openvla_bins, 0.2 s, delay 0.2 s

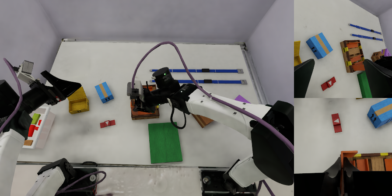R -48 43 633, -87 27 42, -6 -90 44, 3. L -285 -39 575, 46 -61 65, 73 -16 -66, 92. Camera 706, -1 -45 -89

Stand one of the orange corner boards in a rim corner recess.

128 128 128 128 128 128 0 128 128 128 128 128 128 254
